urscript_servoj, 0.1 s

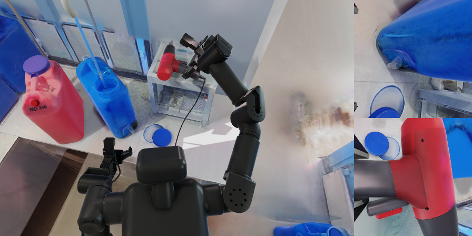R joints -101 -27 70 -63 -19 67 85, 604 -138 407, 16 50 -85, 91 -41 -7, 55. L joints 24 11 10 -161 22 81 4, 357 236 132, 81 -10 -58, -13 -99 -1, 107. Camera -125 -37 1185, 52 -4 -85, -8 -100 0
servoj([-1.7649, -0.4640, 1.2282, -1.1035, -0.3292, 1.1663, 1.4847]) # right
rq_move(122) # right
servoj([0.4182, 0.1837, 0.1829, -2.8079, 0.3781, 1.4095, 0.0673]) # left
rq_move(0) # left

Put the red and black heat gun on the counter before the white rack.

servoj([-1.7858, -0.4692, 1.2408, -1.0978, -0.3511, 1.1589, 1.4741]) # right
rq_move(152) # right
